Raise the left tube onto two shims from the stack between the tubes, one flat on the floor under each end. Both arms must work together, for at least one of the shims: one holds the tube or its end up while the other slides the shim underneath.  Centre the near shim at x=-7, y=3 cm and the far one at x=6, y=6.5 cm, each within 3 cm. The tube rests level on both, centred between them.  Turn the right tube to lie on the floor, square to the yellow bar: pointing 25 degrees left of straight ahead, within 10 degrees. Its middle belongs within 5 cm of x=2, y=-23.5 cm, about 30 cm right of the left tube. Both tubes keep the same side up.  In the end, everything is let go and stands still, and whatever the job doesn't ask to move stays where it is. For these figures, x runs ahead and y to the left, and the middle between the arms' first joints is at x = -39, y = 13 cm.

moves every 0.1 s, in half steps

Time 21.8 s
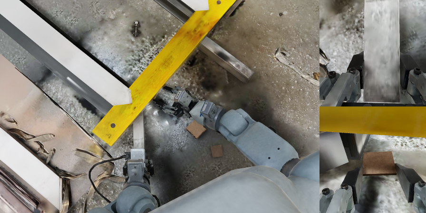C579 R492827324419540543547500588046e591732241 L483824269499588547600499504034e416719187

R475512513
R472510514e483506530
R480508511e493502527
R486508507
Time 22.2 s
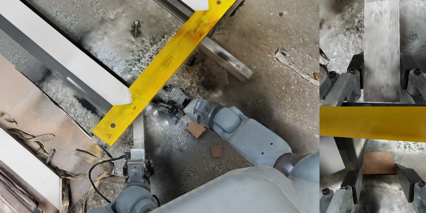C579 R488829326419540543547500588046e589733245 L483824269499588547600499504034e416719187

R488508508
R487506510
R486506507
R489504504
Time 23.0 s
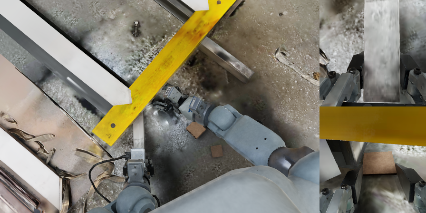C579 R484831328419540543547500588050e586734249 L483824269499588547600499504034e416719187

R499502502500500500511
hold
hold
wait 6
R514494493 L502500501
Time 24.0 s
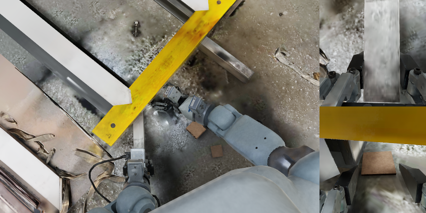C579 R484830328419539543547500588057e587733249 L483824269499588547600499504034e416719187

R526486485500498500500 L504500502
R548480475498492495500 L512500512
R559472469497488492500 L521500522500498500490
R541474481500490496500 L517498521
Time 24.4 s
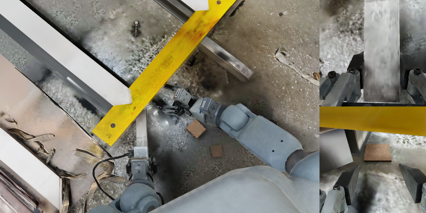C579 R494827324418543538542499591057e597730247 L486824271499588547600499505034e418721189

R538478477500486496500 L512498532502496501490
R550478471497478492500 L515500541500494500490
R555482478497480492500 L518496543
R553484479497476492500 L512496553502492501490
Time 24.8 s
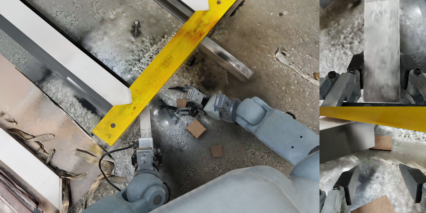C579 R502824319416548526529499596057e607724249 L489824278497588547600499508034e422724193

R558486473498468490500 L508502562499488502490
R546492489500478491500 L507498549500492500490
R535494494501480494500 L497498547502494501490e526514516
R533496484500476496500 L494502543499492502490e529514515
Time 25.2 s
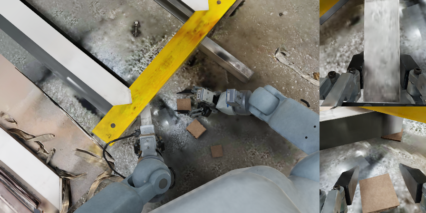C579 R510822315416552512514500599057e613720254 L490824286494588547599499513034e427727197

R542500494501478494500 L502498545500492500490
R535504495500482496500 L501498538500494500490
R527504494499484497500 L495500531502494501490
R526508496500488496500 L494498528
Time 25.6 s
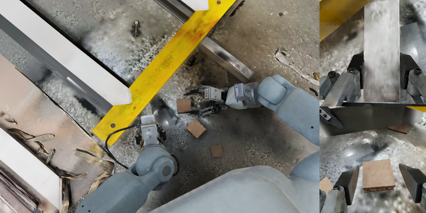C579 R517823313417555500499499600057e615718260 L490824294492588547598499518034e432729201

R518504499500492496500 L496498520500496500490
R510506498 L497498512
R509512500500496500500 L499498506
R508514497
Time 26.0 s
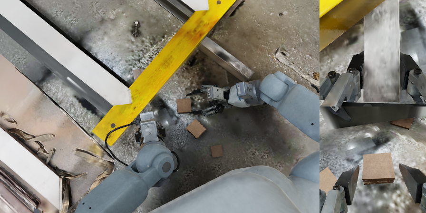C579 R519825313417556497496499600057e615718261 L490824296491588546598499520034e432729202

R505514498
R503514497
R501510498
hold
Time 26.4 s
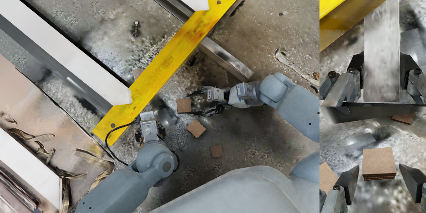C579 R520827313417556497496500600057e613719262 L490824296491588546598499520034e432729202

hold
hold
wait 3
R500500500500498500463
R500500500500498500463
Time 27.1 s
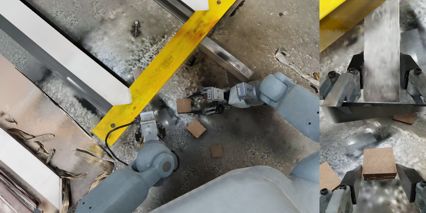C579 R520827313417556496495500600047e613719262 L490824296491588546598499520034e432729202

R500498500500500500472
R500500500500500500475
R500500500500500500475
R502500501500500500475
R500492500
R500486500
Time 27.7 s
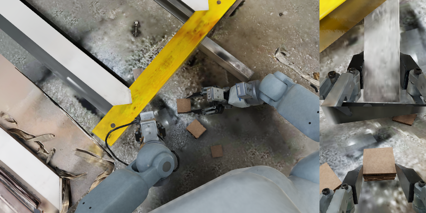C579 R519826313417556496495500600046e613719262 L490824296491588546598499520034e432729202

R500482500
R502480501
R502488501
R502494501
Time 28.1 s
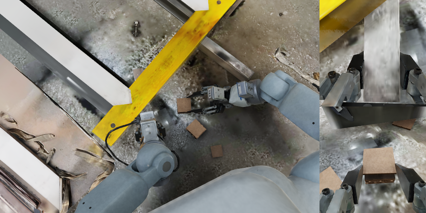C579 R519823312417556495494500600046e615717262 L490824296491588546598499520034e432729202

hold
hold
hold
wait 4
R496500500500492500490
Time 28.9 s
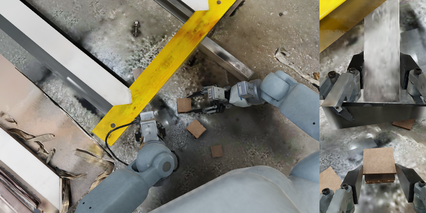C579 R520823312417556495494500600046e615717262 L490824296491588546598499520034e432729202

R490502498500482500490
R485502500501472498490
R483502499500468500490
R478500501502466501490
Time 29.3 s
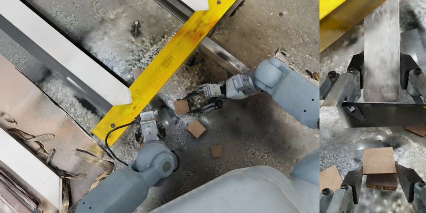C579 R517823311420556478474500597046e609719270 L490824296491588546598499520034e432729202

R477504499501464498490
R467504496500468500490
R460504496500472500490
R459510489500480500490 L502500501
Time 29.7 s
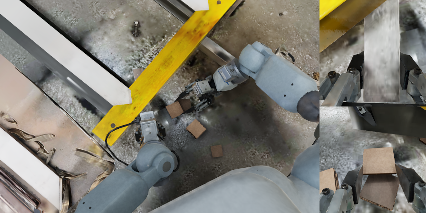C579 R510824309426556462454500589046e599721279 L490824296491588546598499520034e433729202

R459512489500488500490 L504500502500498500490
R469518486500492500490 L506500502500496500490
R475522487 L506500501500494500490
R481524489 L510502498500492500490
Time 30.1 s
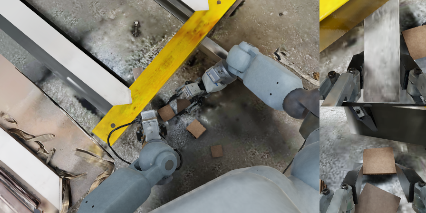C579 R504827307428556459450499586046e592723281 L490824297490588546598500522034e434730203

R485526489 L512502498500490500490
R484520491 L517502501500486500490
R484516491 L520502504500482500490
R486508492 L524504504499480497490
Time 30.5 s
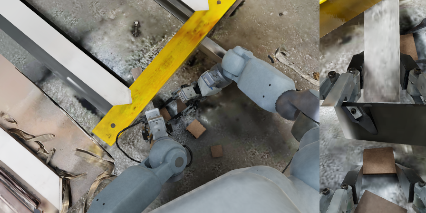C579 R501831305428556459450499587046e588725281 L494824298485588545594500533034e441732204

R492504494 L521504502499482497490
R493502497 L514504502500484500490
R493500495 L511504500500488500490
R495500496 L513502501500490500490
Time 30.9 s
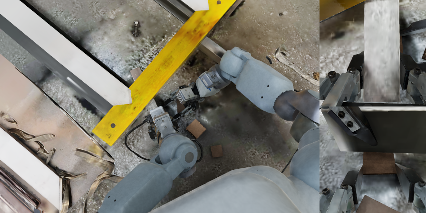C579 R500831304428556459450499587046e587725281 L497824299480588543590499543034e448734205

L512502503499488502490
L516502503500488500490
L511502500500492500490e511500514
L502504496e500498511
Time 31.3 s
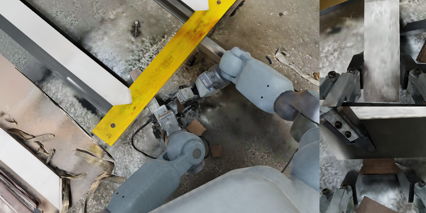C579 R500831304428556459450499586046e587725281 L499824300477588541587499549034e452735207

hold
hold
hold
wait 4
R500500500500500500514
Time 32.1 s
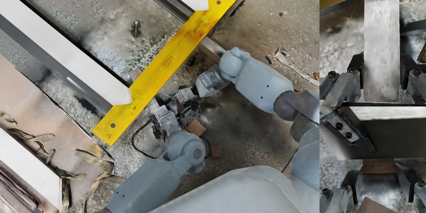C579 R500831304428556459450499586046e587725281 L499824300477588542587500549034e452735208

R500500500500500500509
R500500500500500500507
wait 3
R507498505
R512496507
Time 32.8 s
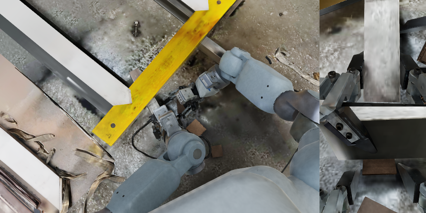C579 R500831304428556458449499586054e587725281 L499824300477588542587500549034e452735208

R522488514
R529480519
R533466523 L500502500
R536456522 L502502501500498500490
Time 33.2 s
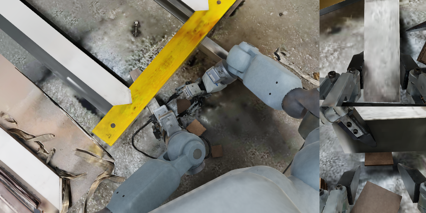C579 R506826307428556458450500586054e592723281 L499824300477588542587499549034e452735208

R532452521 L502504501
R525456517 L502506501500496500490e501498513
R517462512 L500508500e499498513
R514474508 L501504503
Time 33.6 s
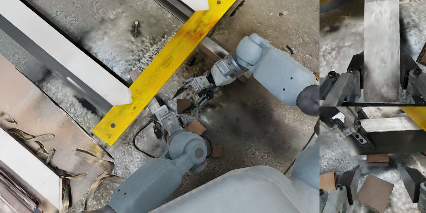C579 R511819310428556459450500586054e600720281 L499825300476588541586499551034e452735210

R510478507 L502504501498498499490
R510480507 L502504501
R510482507 L500504500
R508484506 L498504499
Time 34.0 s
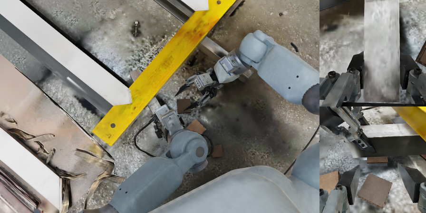C579 R512816311428556459450499586054e602718281 L500826301476588541586499551034e453735210

R507486503 L498504499
R508484506 L500504500500496500490
R507490503
R503494503 L500504500e495498511
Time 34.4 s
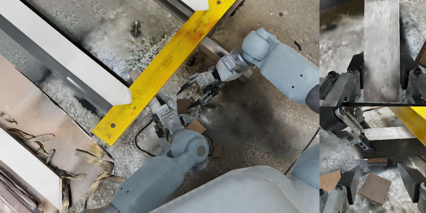C579 R514813312428556459450499586054e604717281 L500826301476588541585499553034e454735211

L499508497e493496512
Re506492507 L496506498
Re506492507 L496504498
hold
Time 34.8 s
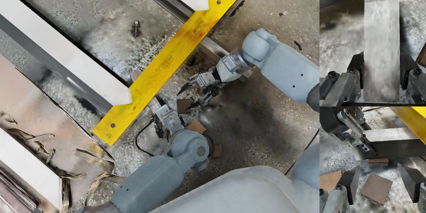C579 R514813312429556458450500586054e605716282 L500827301475588541585499553034e453734212

R500498504
R500496504
hold
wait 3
L498500499500500500523
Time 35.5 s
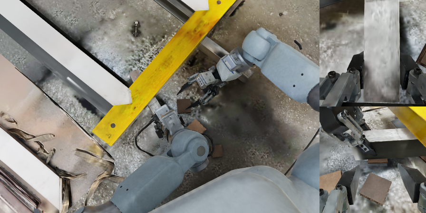C579 R514813312428556458450500586054e605716282 L500827301476588540585499553034e453734212

L498500499500500500523
L500500500500500500520
L500502496498500499507
L500502496
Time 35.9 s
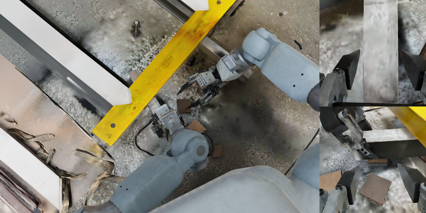C579 R514813312428556458450499586054e605716282 L500827301476588541585499553055e453734212

L500504496
L500504496
L503484488493500497500
L508464482486500492500
L511440481483502488500
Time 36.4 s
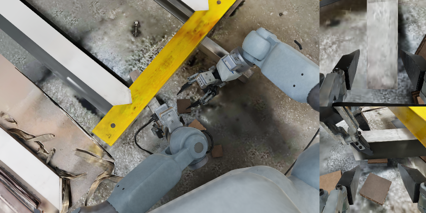C579 R514813312428556458450499586054e605716282 L501822298479592534585500553055e451734212

L510430476481504488500
L501434472489512491500
L490442472494520493500
L475460463501528498500
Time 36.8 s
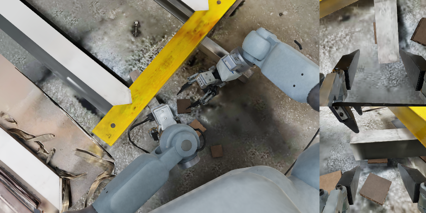C579 R514813312428556459450499586054e605716282 L500811293486595528589499546055e444733209

L470468469508530501500
L482484472504520502500
L488486477504518502500
L487488479506518501500
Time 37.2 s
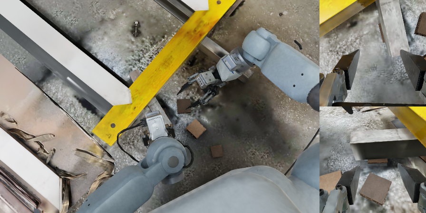C579 R514813312428556459450500586054e605716282 L495806288491593535596498529055e432729204

L480492476504518502500
L489492480502514501500
L492494488502508501500
L495498487502508501500
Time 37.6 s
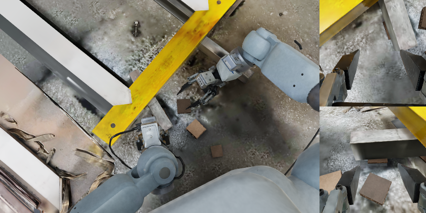C579 R514813312428556459450500586054e605716282 L492805285493592538598498521055e426726201

L492498488501510503500
L490498487501510503500
L492496488502510501500
L493498486502508501500
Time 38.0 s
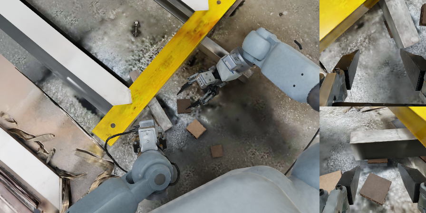C579 R514813312428556459450500586054e605716282 L491804284495591541599499515055e422724199

L496500489
L501502494
L500502496
L500502496
L500502496
L500502496
L500502496
L500502496
L502502496
L502502496
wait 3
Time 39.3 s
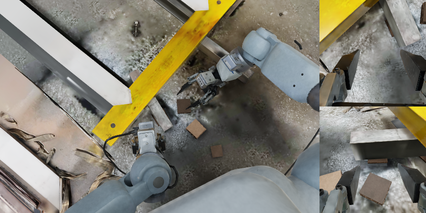C579 R514813312428556459450500586054e605716282 L490803283495591541599499514055e421723198

hold
hold
hold
hold
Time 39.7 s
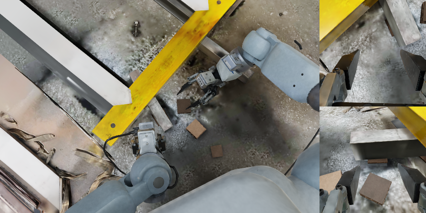C579 R514813312428556459450500586054e605716282 L490803283495591541599499514055e421723198

hold
hold
hold
hold
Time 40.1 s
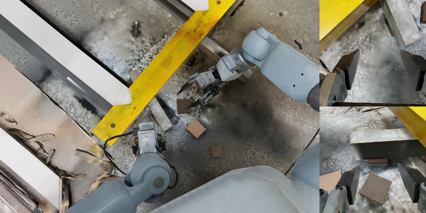C579 R514813312428556459450500586054e605716282 L490803283495591541599499514055e421723198

hold
hold
hold
hold
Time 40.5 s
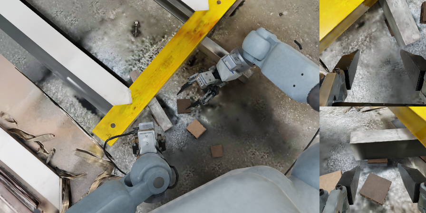C579 R514813312428556459450500586054e605716282 L490803283495591541599499514055e421723198

done
